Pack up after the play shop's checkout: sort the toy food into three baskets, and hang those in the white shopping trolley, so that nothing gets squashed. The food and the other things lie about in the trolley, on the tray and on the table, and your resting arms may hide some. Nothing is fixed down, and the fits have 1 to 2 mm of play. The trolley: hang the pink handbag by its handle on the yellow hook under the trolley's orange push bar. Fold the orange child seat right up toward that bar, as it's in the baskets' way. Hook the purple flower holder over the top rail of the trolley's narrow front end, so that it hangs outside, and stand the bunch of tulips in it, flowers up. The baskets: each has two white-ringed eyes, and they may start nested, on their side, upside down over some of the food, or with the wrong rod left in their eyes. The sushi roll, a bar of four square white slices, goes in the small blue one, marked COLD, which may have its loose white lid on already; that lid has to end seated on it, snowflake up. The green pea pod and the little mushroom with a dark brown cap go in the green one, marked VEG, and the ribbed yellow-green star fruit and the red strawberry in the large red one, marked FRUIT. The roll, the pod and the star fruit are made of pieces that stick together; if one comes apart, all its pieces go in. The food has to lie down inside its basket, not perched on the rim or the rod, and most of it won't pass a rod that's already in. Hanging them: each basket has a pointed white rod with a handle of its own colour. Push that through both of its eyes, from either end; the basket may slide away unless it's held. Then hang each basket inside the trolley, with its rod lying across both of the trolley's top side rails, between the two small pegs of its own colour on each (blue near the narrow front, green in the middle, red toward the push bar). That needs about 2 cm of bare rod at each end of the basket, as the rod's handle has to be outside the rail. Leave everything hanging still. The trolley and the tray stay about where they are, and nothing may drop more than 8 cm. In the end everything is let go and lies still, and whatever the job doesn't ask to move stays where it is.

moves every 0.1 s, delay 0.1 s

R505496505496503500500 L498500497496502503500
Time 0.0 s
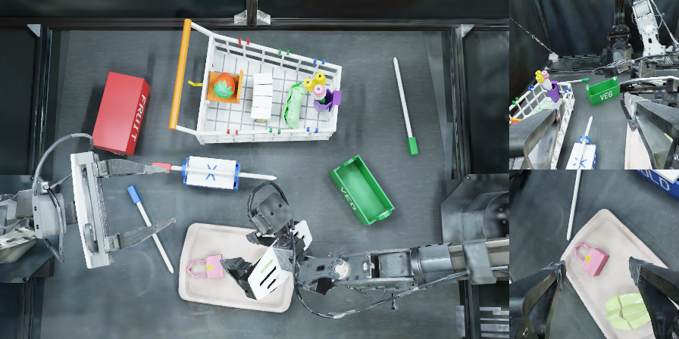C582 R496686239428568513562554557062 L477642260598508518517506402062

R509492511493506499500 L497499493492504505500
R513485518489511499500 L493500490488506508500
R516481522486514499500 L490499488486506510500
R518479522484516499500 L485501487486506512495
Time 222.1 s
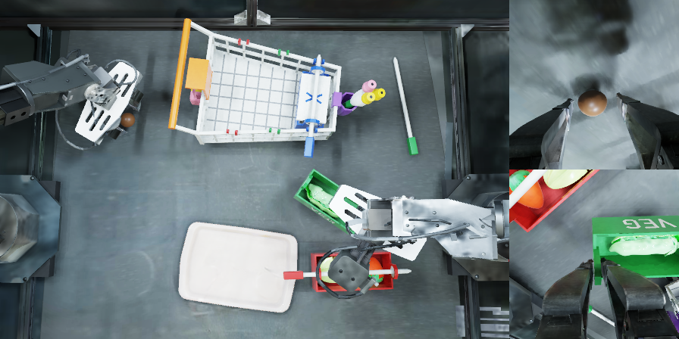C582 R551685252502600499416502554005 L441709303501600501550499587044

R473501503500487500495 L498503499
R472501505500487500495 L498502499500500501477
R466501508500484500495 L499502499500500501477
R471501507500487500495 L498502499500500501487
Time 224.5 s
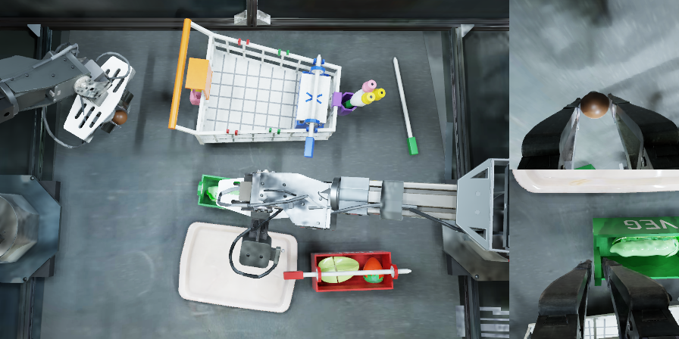C582 R509698263502600500401502514009 L440700302499600499550502587026

R500495497 L503495503
R501481500 L501498502
R501467501
R502456498
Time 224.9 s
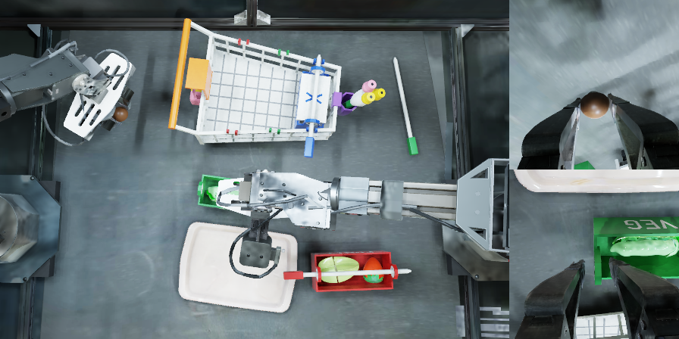C582 R509696263503600500401503513023 L441698303500600500550500587026

R503450494
R503461494
R512475488500506501500
R521486481500512501500
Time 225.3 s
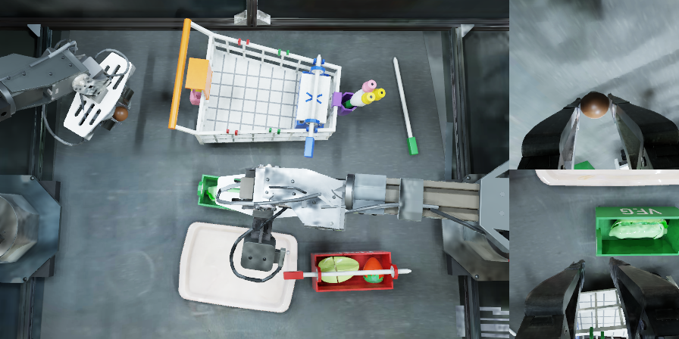C582 R510685263503600500401503513023 L441698303500600501550499587026

R531491474500515501500
R535493470500516501500
R531495473500513501500
R532497473500513500500
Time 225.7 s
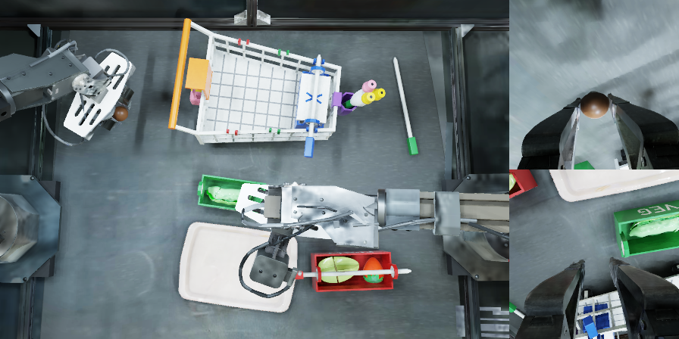C582 R519682256502600500406502533023 L441698303500600501550499587026

R534497473500515500500
R531497475500514500500
R532498474500514501500
R534499474500515501500
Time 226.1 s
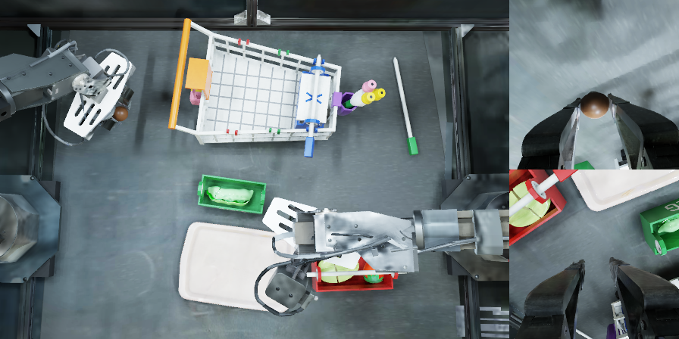C582 R529681248502600500414502550023 L441698303500600501550499587026

R532499476500513500500
R528500479500511500500
R524500482500510500500
R521499484500509500500
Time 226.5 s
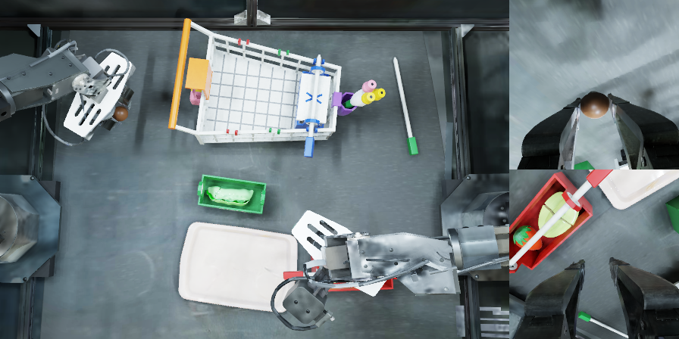C582 R538680241501600500424501564023 L441698303500600501550499587026

R519500486500507500500
R516500488500506500500
R512501491500504500500
R511501492500503500500
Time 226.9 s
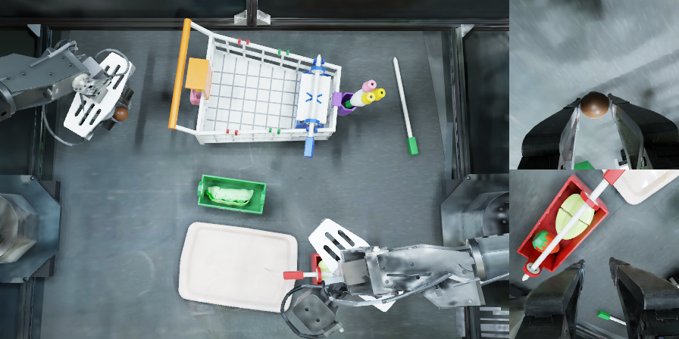C582 R542679237500600500430500571023 L441698303500600501550499587026

R511501493500503500500
R511501492500503500500
R511500492500503500500
R510500492500503500500
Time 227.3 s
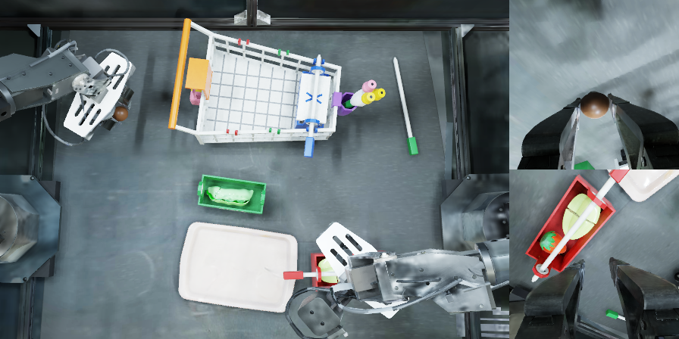C582 R544679235500600500433500574023 L441698303500600501550499587026

R508501495
R506502496
R505502498
R505502498
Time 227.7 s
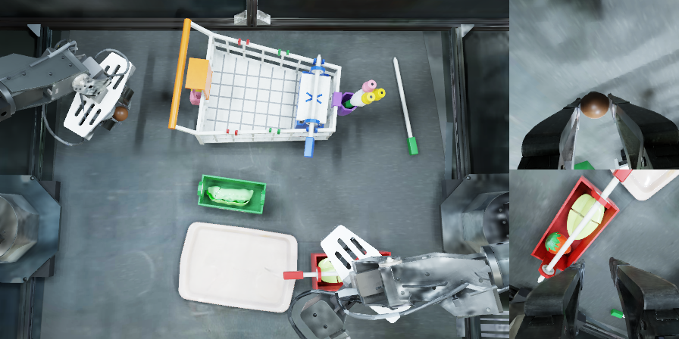C582 R545678234499600500435500576023 L441698303500600501550499587026

R505502498
R505502498
R504502498
R503501499
R502501499
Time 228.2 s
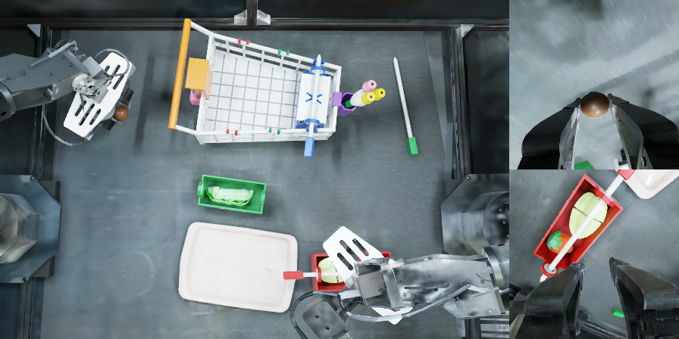C582 R547679233500600500435500576023 L441698303500600501550499587026

hold
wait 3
L500498485499499501500
L500494471498498501500
L502490461498498502500
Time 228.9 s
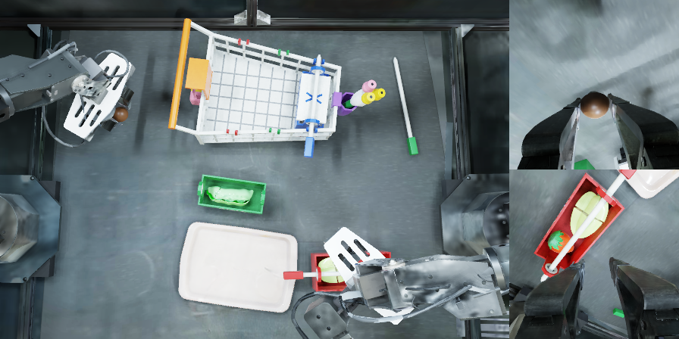C582 R547679233500600500435500576023 L441697301500600501548499587026

L504488458499497501500
L505488459499497501500
L510487462499498501500
L515487465499497501500
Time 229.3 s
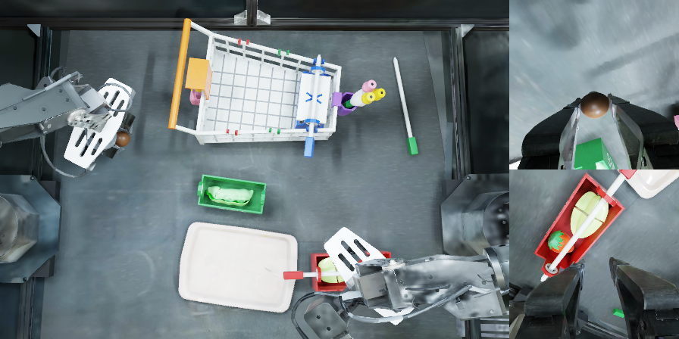C582 R547679233500600500435500576023 L444692288501600500544499590026

L518486467500497501500
L515489477
L520491481500499500500
L526493481500497501500
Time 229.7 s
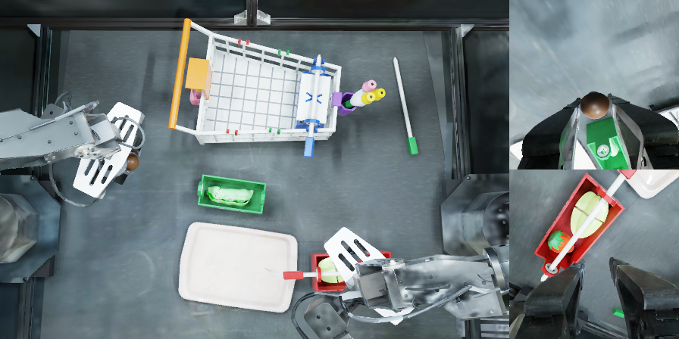C582 R547679233500600500435500576023 L450687277501600501541499591026

L532494477499497502500
L535495478499497503500
L537496482499497502500
L539496485500497501500
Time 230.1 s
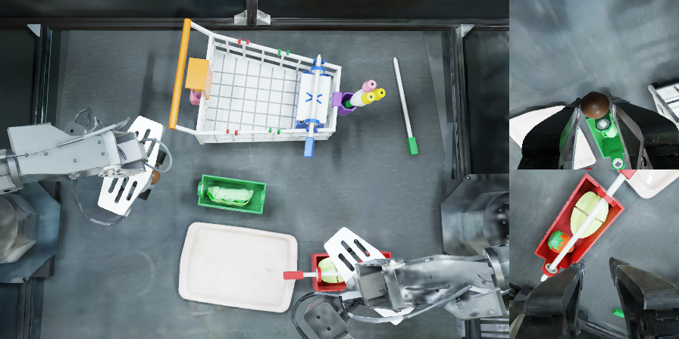C582 R547679233500600500435500576023 L462684270500600500536500593026

L527498490
L527498491500498502500
L532498491500497502500
L538498489500497501500
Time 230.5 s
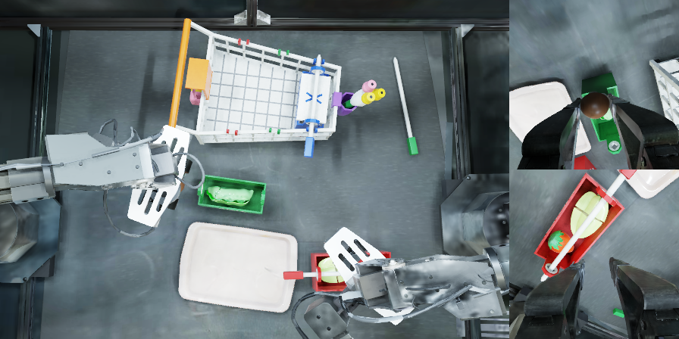C582 R547679233500600500435500576023 L473682267500600500533500595026

L527499490
L528501493500499501500
L534503494500497501500
L540504493500497501500
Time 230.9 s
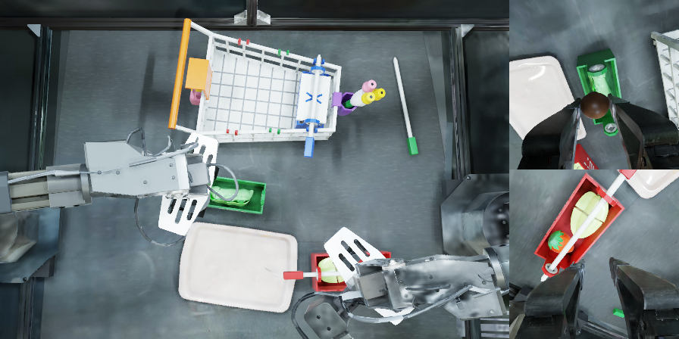C582 R547679233500600500435500576023 L484681264500600501530499595026

L529503494
L529505495500498501500
L534508496500497501500
L530509496500497501500
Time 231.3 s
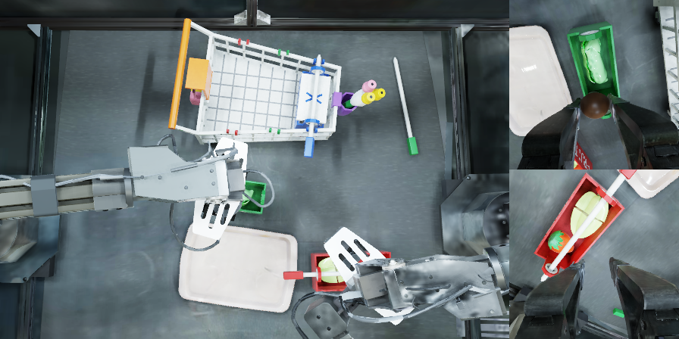C582 R547679233500600500435500576023 L494682262500600501527499596026

L521516496
L515523498
L508531499
L502534499500500501500
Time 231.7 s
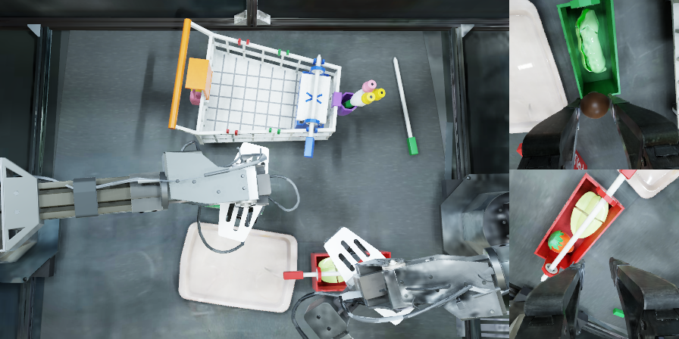C582 R547679233500600500435500576023 L503688262499600501525500597026

L498530498
L497525498
L497517498
L497513498
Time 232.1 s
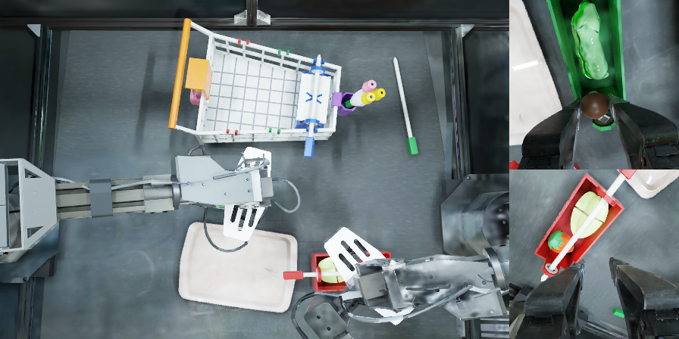C582 R547679233500600500435500576023 L504696262499600501525500597026

L498510498
L497508499
L499501499500500500515
L503493499500500498515
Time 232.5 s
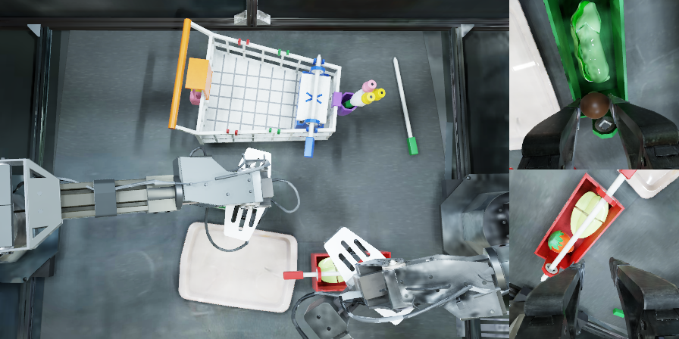C582 R547679233500600500435500576023 L504698262499600501525500597028

L502494499500500499509
L501494499
L501482499
L501470498
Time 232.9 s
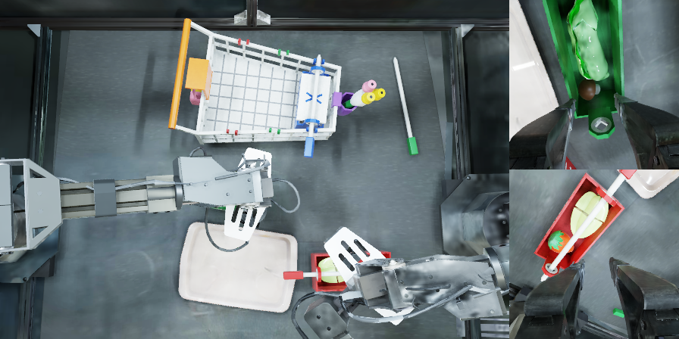C582 R547679233500600500435500576023 L504698262499600501525500597040

R501501499500504500500 L499457499
R502501497500508500500 L495452499
R502501498500507500500 L497463499
R504502496500509500500 L484477500499499496500
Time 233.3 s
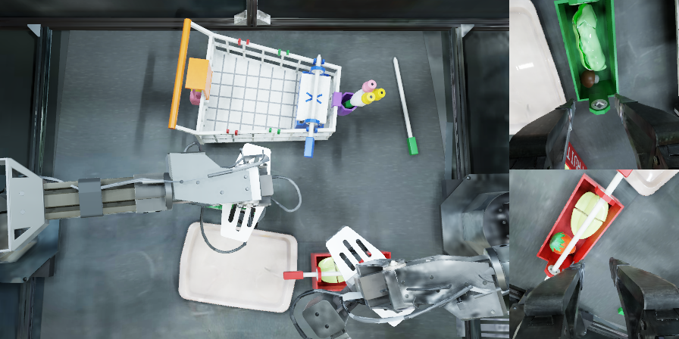C582 R547679233500600500439500579023 L503687262499600501525500597040

R505502495500514500500 L471487501498497495500
R505502495500512500500 L472490502499497495500
R504503496500511500500 L468494504499497496500
R504503496500512500500 L463497504499497495500
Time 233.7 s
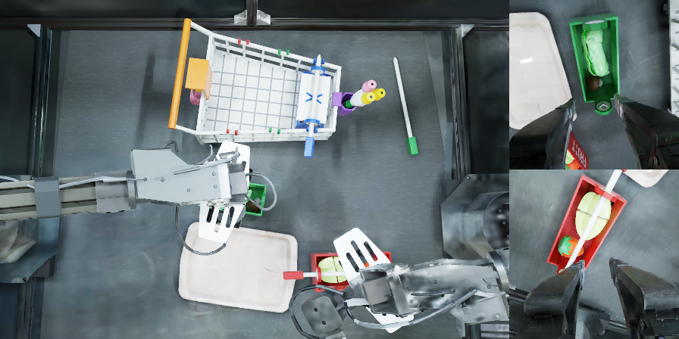C582 R548679231499600500452500587023 L495683261503600499523500597040

R504503496500513500500 L458497503498497495500
R503503497500508500500 L471498503499498496500
R503504497500508499500 L470500502499498497500
R503504497500511500500 L464501501499498496500
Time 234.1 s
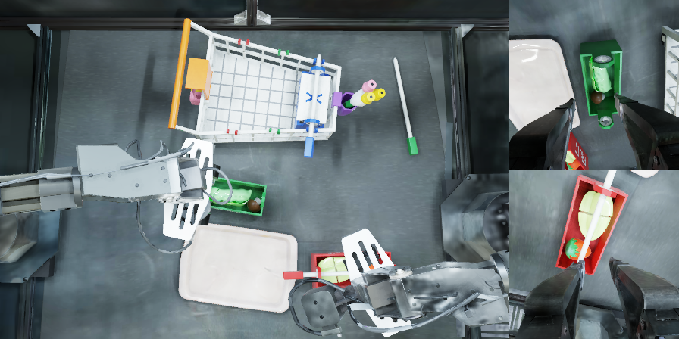C582 R549680230499600500463500593023 L485682262509600498520500598040

R504505497500513500500 L458500502499497495500
R503504497500508500500 L471501502499498497500
R502506498500508499500 L473501502499498497500
R502508498501510498500 L471502501499499497500
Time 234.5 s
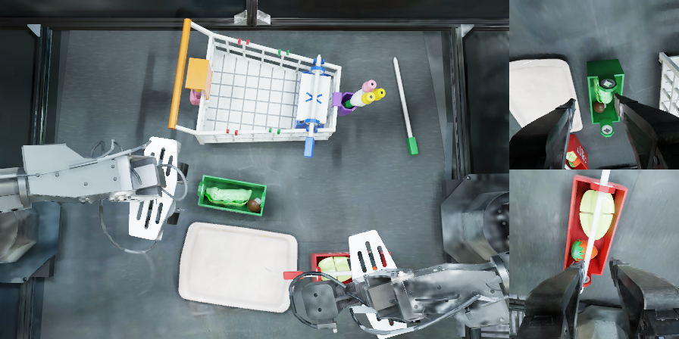C582 R550681229499600500476500597023 L473681262515599498517500598040

R503509499501511498500 L470501502499499497500
R503510499501509498500 L475502502499498498500
R502509499501508499500 L479503501499499499500
R502507499501507499500 L482503500500499499500
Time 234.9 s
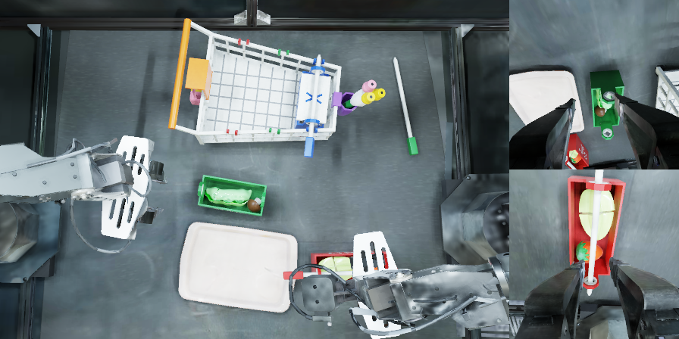C582 R551683228500600500489500599023 L464679262519598497516499599040

R501506500500506499500 L485503501
R501505500500505499500 L489503501500500500500
R500507501500503499500 L492504501
R500510501 L495504501
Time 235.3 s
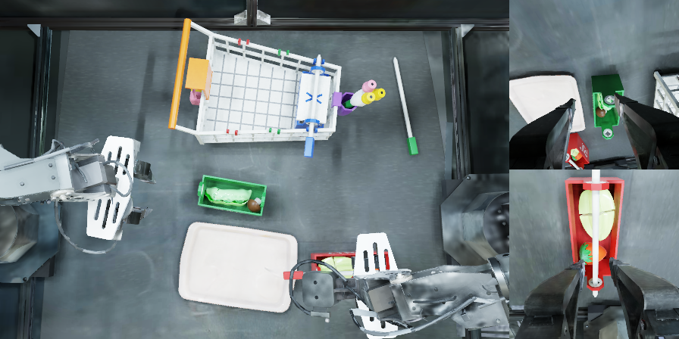C582 R551684228500600500496500600023 L460679262522598498516499599040

R501512502501501500500 L497506501
R501512502 L497506501
R500509502 L497506501
R500506502 L498504501
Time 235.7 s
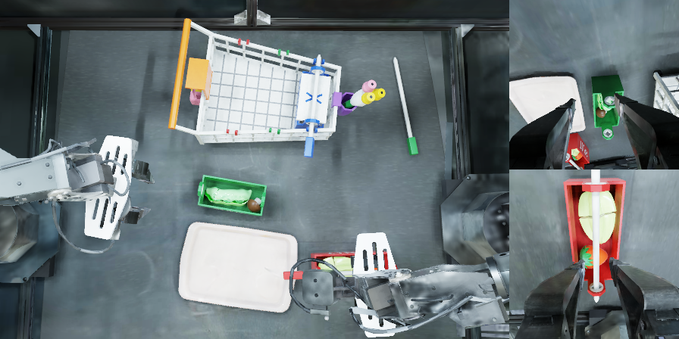C582 R551686228499600499497501600023 L460679262522598498516499599040

R501505501 L498504501
R501504501 L499503500
R501504501
R501504501
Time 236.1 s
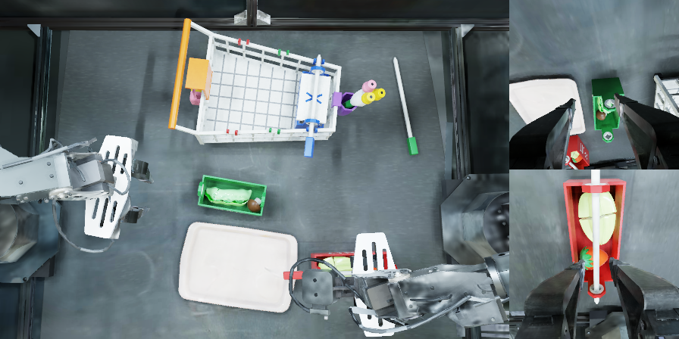C582 R551687228499600499497501600023 L459680262521598498516499599040

R501503501
hold
hold
hold
